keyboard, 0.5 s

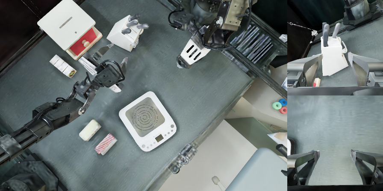R 139 621 232, -28 96 -2, 67 21 71, 61. L -90 569 233, 51 24 82, 67 49 -56, 52. Camera 710, -1 99 16, 100 1 0

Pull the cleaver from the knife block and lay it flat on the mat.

L> d5 f2 w15 i3 j1 x1
